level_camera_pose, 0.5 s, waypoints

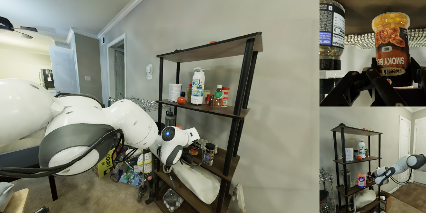R 254 377 654, 60 49 63, -72 -1 70, 50. Camera 124, 1 20 98, 100 -5 0
R564594413560549563428499570050

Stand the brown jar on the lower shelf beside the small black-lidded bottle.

R566602413561549562429500570010
